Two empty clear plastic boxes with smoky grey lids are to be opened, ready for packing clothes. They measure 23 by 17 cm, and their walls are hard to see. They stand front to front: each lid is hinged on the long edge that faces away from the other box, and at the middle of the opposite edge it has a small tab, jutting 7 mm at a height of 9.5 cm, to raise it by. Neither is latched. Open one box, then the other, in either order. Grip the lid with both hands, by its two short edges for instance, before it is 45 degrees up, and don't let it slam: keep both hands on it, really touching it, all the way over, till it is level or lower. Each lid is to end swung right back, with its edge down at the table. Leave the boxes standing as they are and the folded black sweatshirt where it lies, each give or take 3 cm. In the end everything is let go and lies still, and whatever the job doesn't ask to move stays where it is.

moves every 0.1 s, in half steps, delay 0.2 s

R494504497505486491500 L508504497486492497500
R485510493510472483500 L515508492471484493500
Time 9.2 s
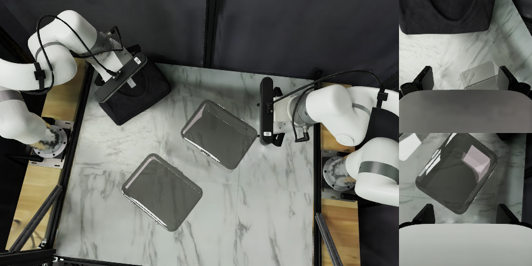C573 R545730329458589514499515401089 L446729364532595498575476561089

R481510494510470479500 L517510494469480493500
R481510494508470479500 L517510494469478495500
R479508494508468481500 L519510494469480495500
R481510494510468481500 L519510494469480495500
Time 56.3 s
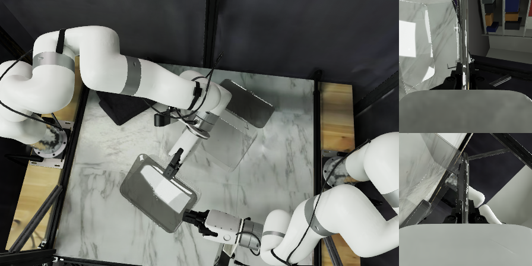C573 R488750260405510528524580555009 L475740287447549430471413461009

R493486491516502494500 L488476485509502493500
R493486491516502494500 L488478485509502493500
R493486491516502494500 L486478483508502495500
R493488491516502494500 L486480483508500495500
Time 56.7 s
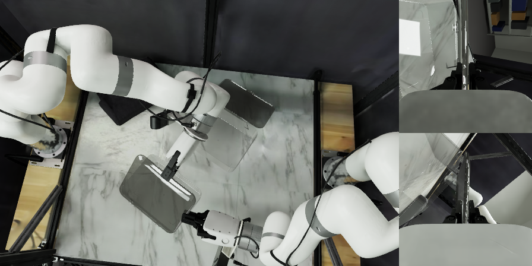C573 R486748258405510531529572564009 L474736285449555434467417456009

R493488489516500494500 L486480483510500495500
R493488489516500494500 L486480481510502495500
R493488489516500494500 L486482481509502493500
R491490489516500494500 L484484482509502493500
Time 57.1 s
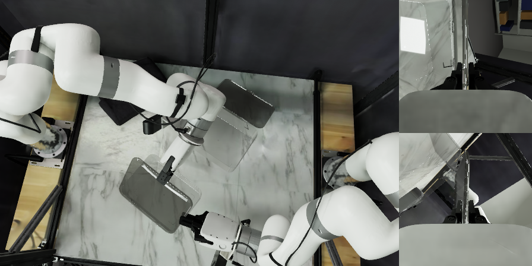C573 R485746256406511533532562572008 L471732282451561438464421451008

R491490489516500494500 L484484480510502495500
R491490489516502494500 L484484480508502495500
R491490489516502494500 L484486480507502493500
R491492487516500494500 L484486480510502495505
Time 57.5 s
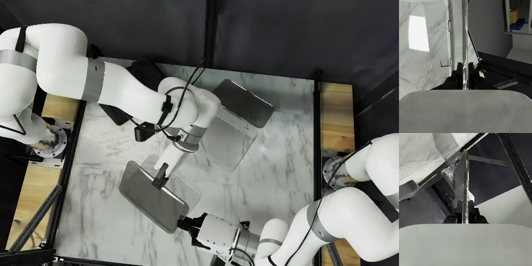C573 R484744254407511534535551579008 L468729278453567443460426446007

R491492487516500494500 L482486480510502495500
R491492489516500494500 L484488480509500493500
R491494489516498494500 L482490480510500495500
R491494487516498494500 L482490478508502495500
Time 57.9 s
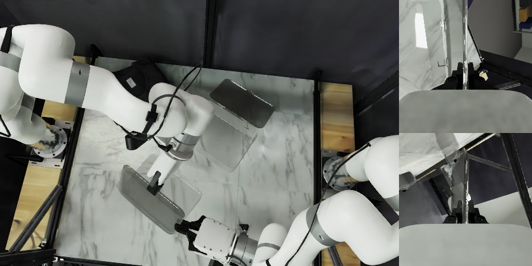C573 R482742252407511536537539584008 L465726274456573448456432441007

R491494487516500494500 L484490478507502493500
R491494487516500494500 L484490480510502495500
R491496487516500494500 L482492480510502495500
R491496487516500494500 L482494478509500493500
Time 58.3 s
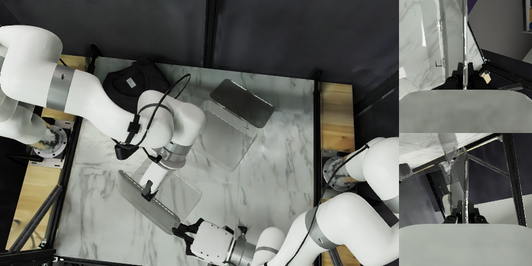C573 R480741250408511537538526589007 L462724270458578454453438437006

R491496487516498494500 L479494476510500495500
R491496487516498494500 L482494478508502495500
R489496487516498494500 L482496478508502495500
R488498485515498492500 L482498478510502495500
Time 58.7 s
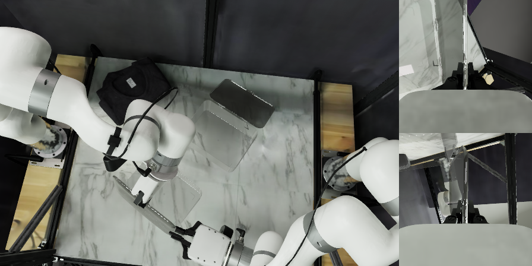C573 R478741247408511537538513591007 L459723265462583459450444434006

R490498485515498492500 L482498478509502493500
R491498487514498495500 L482498478509502493500
R489498487514498495500 L480500478510500495500
R488500485516498494500 L479500476508500495500
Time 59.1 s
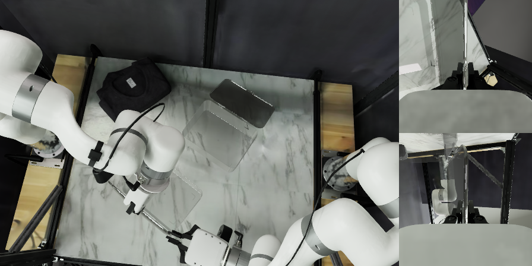C573 R476740244408511537537501593007 L455723261465587466447452430007

R490500485516498494500 L481502476508502495500
R490500485516498494500 L482502478510502495500
R490500485516498494500 L481502476510502495500
R488500485513498493500 L479504476508502495500
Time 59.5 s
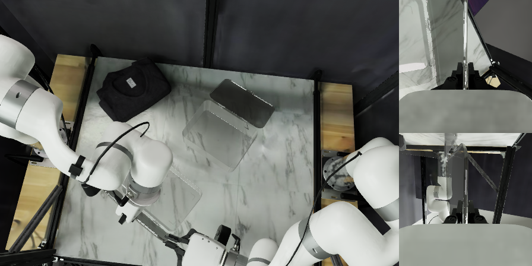C573 R474741242408511537536488593007 L452723256469591472446459427007

R489502487513498493500 L480506478508502495500
R491502487516496494500 L482506478510502495500
R491502487516496494500 L482506478510500495500
R491504487513498493500 L482508478510500495500
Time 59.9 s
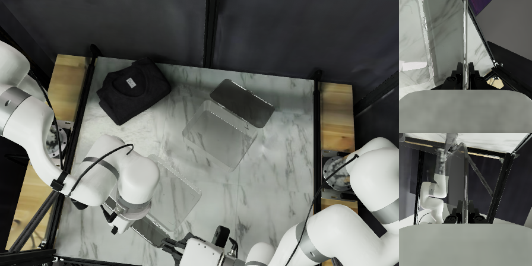C573 R472741239408512537533475591007 L448724252472594478444466425008

R491504487513498493500 L482510478510502495500
R491504487516496494500 L482510478508502495500
R491504487516496494500 L482510480508502495500
R491506487513496493500 L482512480510502495500
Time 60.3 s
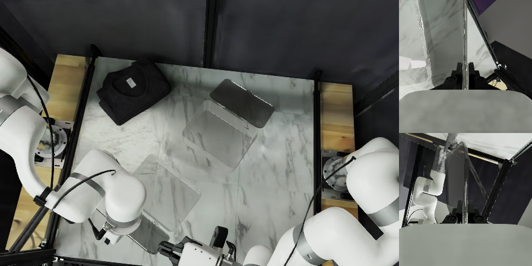C573 R470742237408513536529463588007 L445726247476596485442473423008

R491506487513496493500 L482514478510502495500
R491506487515498492500 L482514480510502495500
R491508489515498492500 L482516480510500495500
R491508487513496493500 L482518480510500495500
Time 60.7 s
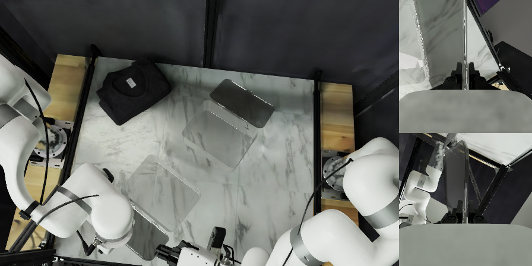C573 R468744234407514535525452584007 L442728243480598492441481422009

R491508489513496493500 L482518482510502497505
R491508489513496493500 L484518482510502497500
R491508489513496493500 L484518482510500495500
R493510489513496493500 L484520484510500495500
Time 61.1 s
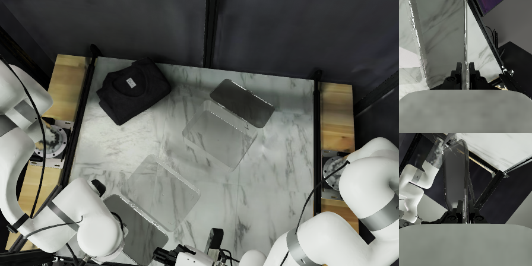C573 R467745232407516534519442579007 L439731239484599499440489420009

R493510489513496493500 L484522484510502495500
R493510489513496493500 L486522483510502495500
R493510491513496491500 L486522483510500497500
R493512491513496491500 L486522485510500497500
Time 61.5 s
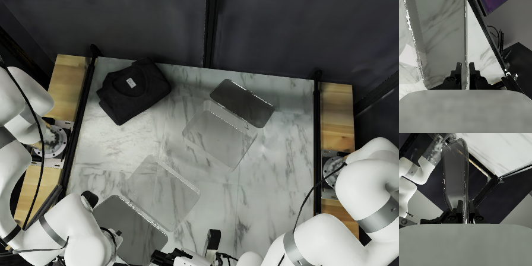C573 R465748230407518533513433573007 L436735236488599505440497420010

R491512491513496493500 L486524485510502495500
R493512491513496493500 L488524485510502495500
R493512491513496491500 L489524487510500495500
R493512491513496491500 L489524487508500495500
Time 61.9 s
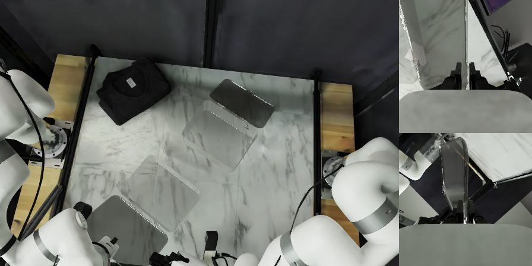C573 R464750228408520532506425566007 L434739233492599512440505420010

R493512491513496493500 L489526487510500495505
R495512492513494493500 L491526489510500495500
R495514492513494491500 L491526489510502495500
R495514492513496491500 L491526491510500495500
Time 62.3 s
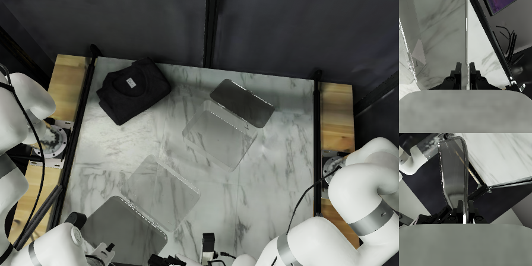C573 R463753227408523531499418557007 L432744230496598519441513420011

R495514492511496491500 L491526491510500495500
R495514492511496491500 L493526491510500495500
R495514494513496491505 L493528491510500497500
R495514494513496491500 L493528493510500497500
